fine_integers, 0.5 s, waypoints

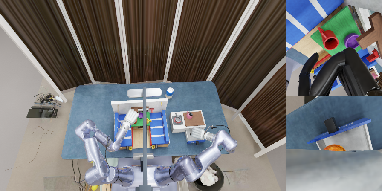R 298 -443 80, 1 -27 -96, 34 91 -25, 51, tips -21 87 131, -33 128 146, -31 77 88, -46 80 76, -61 81 63. L 397 54 205, 7 -35 -93, 81 -53 26, 64, tips 24 82 128, 42 136 142, 32 81 73, 48 82 65, 64 82 55. Camera -92 9 1389, 51 -2 -86, -3 -100 0
29815,-44259,7974,5201,30119,-4112,5146,-2083,8690,13084,-3298,12844,14649,-3089,7742,8814,-4618,7956,7563,-6115,8124,6338,39722,5419,20495,24726,12815,-1454,6380,2366,8249,12775,4203,13649,14153,3184,8137,7336,4839,8195,6522,6432,8209,5542

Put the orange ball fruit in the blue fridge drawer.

30105,-45270,4051,5465,29790,-4066,186,-2084,8683,13091,-3298,12817,14646,-3084,7745,8804,-4618,7956,7563,-6114,8125,6336,39725,5420,20497,24728,12809,-1479,6074,2374,8222,12798,4201,13707,14155,3183,8138,7334,4839,8195,6522,6432,8209,5541
